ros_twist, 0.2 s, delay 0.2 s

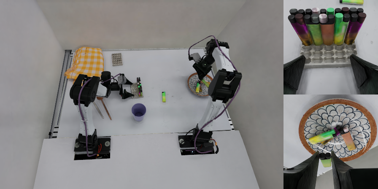R 391 -385 112, 5 18 -98, 69 -72 -9, 22. L 361 74 27, 10 -98 -17, -99 -10 0, 90. Camera -153 38 917, 47 -3 -88, -4 -100 2

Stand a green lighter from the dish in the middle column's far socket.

right_twist: {linear: {x: 0.000, y: 0.142, z: 0.089}, angular: {x: 0.32, y: -0.30, z: 0.17}}
right_gripper: {position: 0.009}
left_twist: {linear: {x: 0.000, y: 0.000, z: 0.000}, angular: {x: 0.00, y: 0.00, z: 0.00}}
left_gripper: {position: 0.090}
